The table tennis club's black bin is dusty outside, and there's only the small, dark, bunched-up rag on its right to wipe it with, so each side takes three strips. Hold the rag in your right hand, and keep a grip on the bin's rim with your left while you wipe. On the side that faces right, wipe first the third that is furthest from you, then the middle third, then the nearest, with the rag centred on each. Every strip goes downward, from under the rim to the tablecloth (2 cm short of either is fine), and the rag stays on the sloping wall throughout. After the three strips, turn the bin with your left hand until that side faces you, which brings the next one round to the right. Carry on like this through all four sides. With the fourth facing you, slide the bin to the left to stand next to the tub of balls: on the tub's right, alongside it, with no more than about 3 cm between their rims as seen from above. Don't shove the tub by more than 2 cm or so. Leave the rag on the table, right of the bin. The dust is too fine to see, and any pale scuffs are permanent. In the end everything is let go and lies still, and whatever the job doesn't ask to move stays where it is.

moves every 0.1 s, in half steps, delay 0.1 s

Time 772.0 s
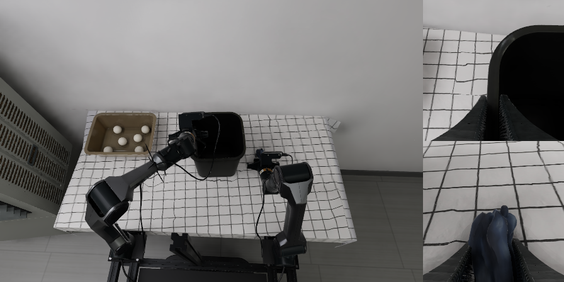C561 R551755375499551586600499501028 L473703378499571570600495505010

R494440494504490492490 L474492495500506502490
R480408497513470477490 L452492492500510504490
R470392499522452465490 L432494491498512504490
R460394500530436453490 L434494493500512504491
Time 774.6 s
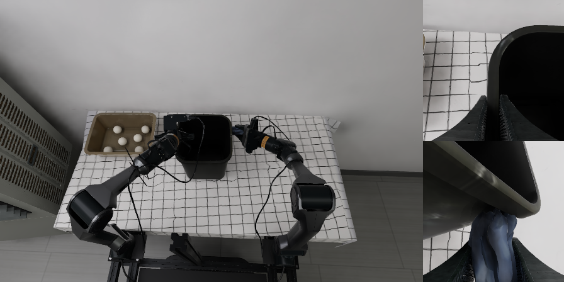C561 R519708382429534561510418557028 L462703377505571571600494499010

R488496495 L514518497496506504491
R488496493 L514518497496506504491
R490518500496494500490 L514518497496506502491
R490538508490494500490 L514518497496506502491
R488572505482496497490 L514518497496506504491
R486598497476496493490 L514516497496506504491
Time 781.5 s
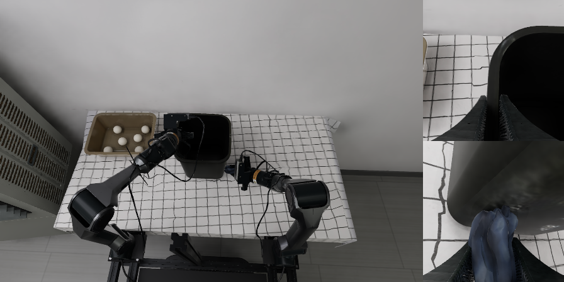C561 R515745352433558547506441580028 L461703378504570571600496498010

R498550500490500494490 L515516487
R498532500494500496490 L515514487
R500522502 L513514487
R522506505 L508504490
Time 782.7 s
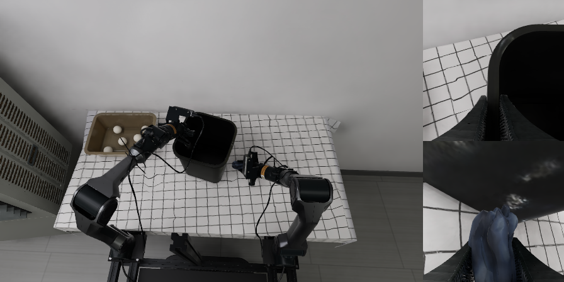C561 R524742359434555550507438578028 L468703384529572563593494465010

R537416562520506505490 L540486540502566500491
R536394578526508507490 L550486540502578500491
R532386581528506507490 L554486531502580500491
R526390573528506505490 L553484517500574500491
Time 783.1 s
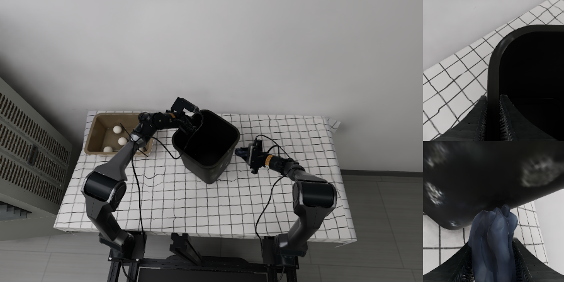C561 R527729369432547557511430570028 L476703391550571549574494433010

R521394567526504505490 L549486510500568500491
R520412551520504503490 L538492500498556500491
R518430537516504503490 L530494497498546500491
R519458519510504502490 L518496495498532502491
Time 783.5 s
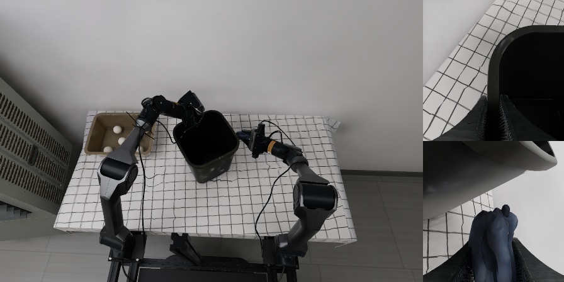C561 R527713380430536562513421560028 L486703394565571527545493411010

R520478509506504500490 L508498496498524502491
R520488505504506498490 L498498496498512502533
R522492505502506498490 L492498496498506502533
R522492505502506498490 L488494499496500502524
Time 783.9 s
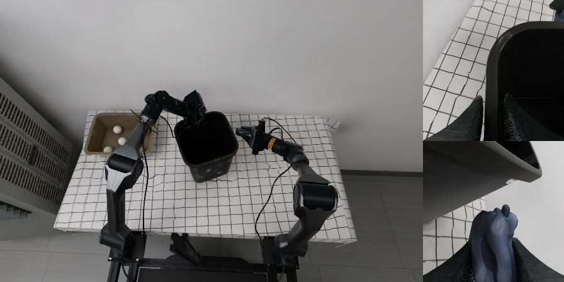C561 R526710381429533562514420558028 L489706394567572517531493405027

R522492505502506498490 L490474500
R520494503502506498490 L490462502502492496500
R516496503 L490460506504492496500
R510500502 L492462506504492496500
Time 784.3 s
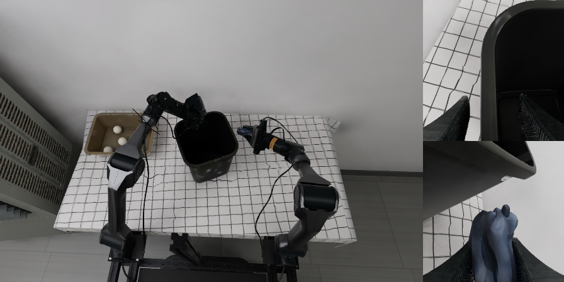C561 R528709382430533564514419557028 L489709393566573514529491405041

R506504502 L496446502506494492500
R504504500 L496434502507494488500
L488436503505488488500
L482440501501480488500
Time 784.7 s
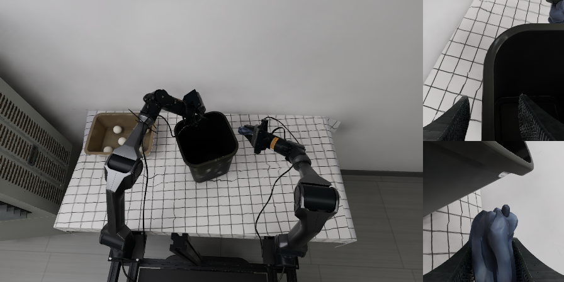C561 R529709382431533565515419557028 L489701393568571518532494405041

L467456484500456490500
L457472474502434492500
L442486467504410494500
L434490461506396498500
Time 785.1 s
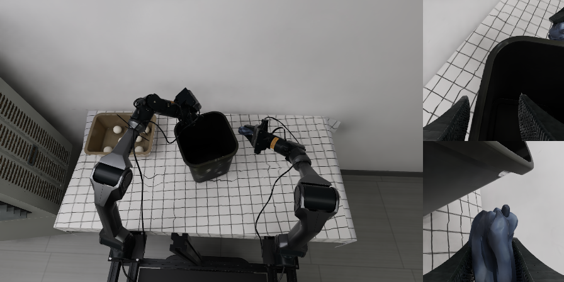C561 R529709382431533565515419557028 L483694389564568535554492416041

L436498459504400498500
L451494470506420496500
L455500472506428498500
L465498478506440498500
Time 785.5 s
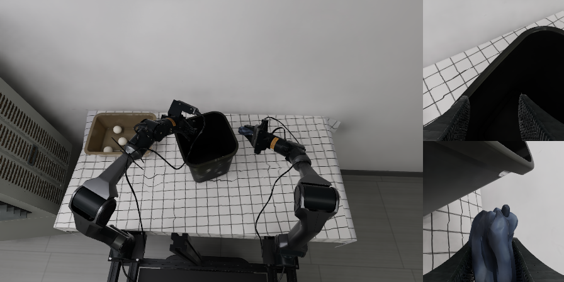C561 R529709382431533565515419557028 L473693381537569562589495454041

L460502466504432498500
L467500472504444498500
L454506458502428500500
L452510452502424502500
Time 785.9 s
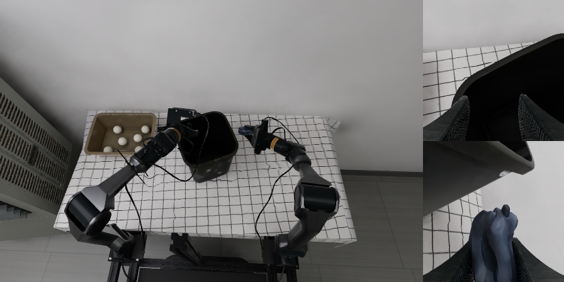C561 R529709382431533565515419557028 L468692376513567573599495487041

L451514444500416502500
L460512460500434502500
L475512471500452502500
L487508487502476502500
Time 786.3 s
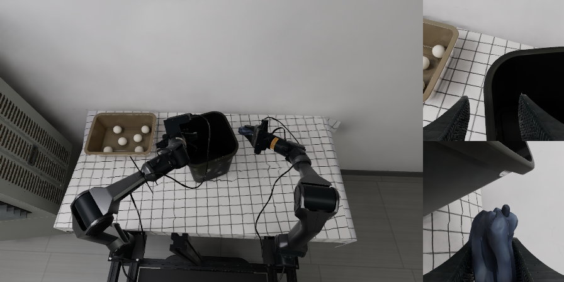C561 R529709382431533565515419557028 L461693367483567572596496527041

L494508496502488504500
L498506502
L500506504
L502506504
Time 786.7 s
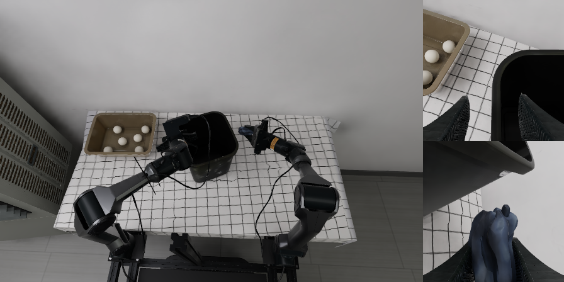C561 R529709382431533565515419557028 L460693366478567571594495534041

L502506504
L500504502
hold
hold
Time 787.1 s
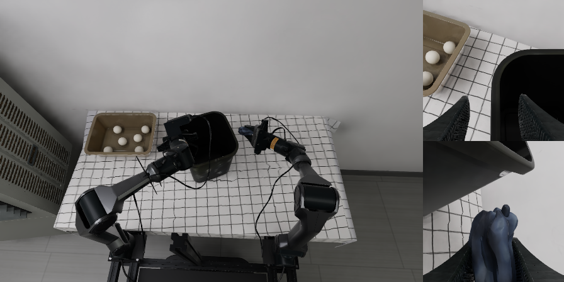C561 R529709382431533565515419557027 L460693366477566571594496534041

hold
hold
L502532502494500498500
L504562502488500497500
L504570502488500495500
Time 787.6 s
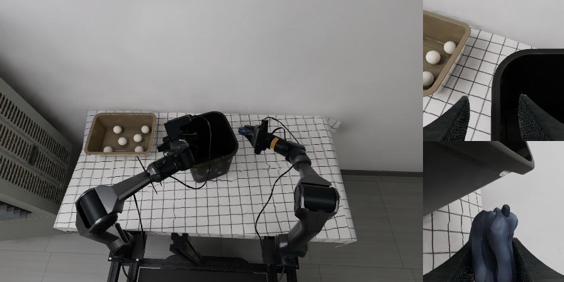C561 R529709382431533565515419557027 L460695366476567571594497535041

L504562502488502495500
L504538502494502494460
L502518504496500494460
L502510502498500496474
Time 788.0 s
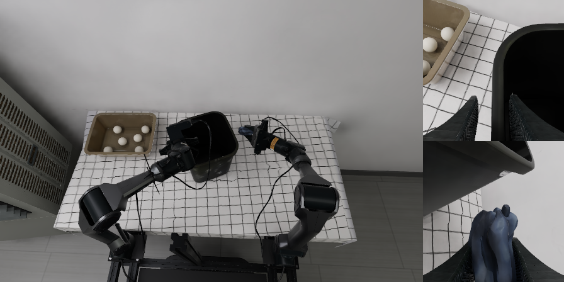C561 R529709382431533565515419557027 L460703366477570567594498535018

L498508502498500498490
L498510500498500498490
L498510500496502500490
L496500510498512500490
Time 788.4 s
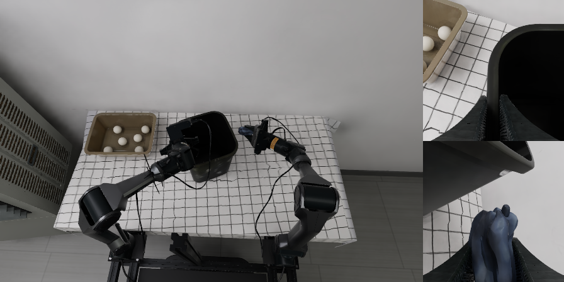C561 R529709382431533565515419557027 L461703367478570568594496535010

L497492520498524502490
L500492538498546502490
L506494550500564502490
R484496503502496500490 L512496543500562502490
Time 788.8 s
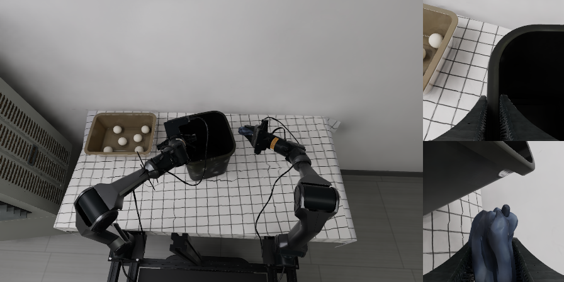C561 R529709382431533565515419557027 L459702372487571569597495523010

R468494506502492500490 L517498529500552504490
R452492506502490500490 L522514509500532504490
R444492507502488500490 L524530495498520502491
R452500506500490500490 L517528489498510502491
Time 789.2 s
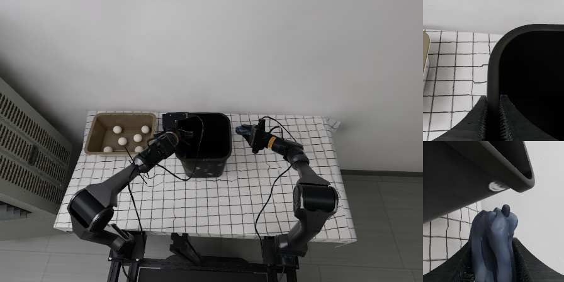C561 R525708382429533563512418556027 L461703378504571570600494501010

R462504508498492502490 L514522489498508504490
R476504507 L510522490496506506491
R488504507 L508522490496506506491
R492502506 L508522490496506506491
